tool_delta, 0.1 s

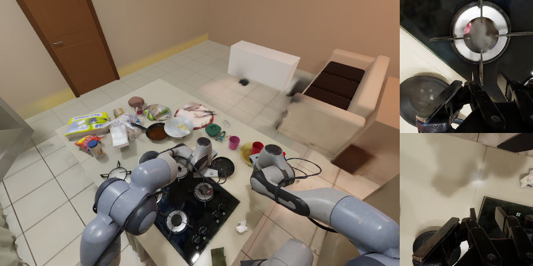R 313 930 455, 0 100 1, -45 1 -89, 35. L 31 1014 566, 2 100 0, -100 2 -1, 35. Camera 1139, 0 73 68, 100 0 0

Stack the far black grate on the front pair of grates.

R500502502499501500499 L492498503497500497499
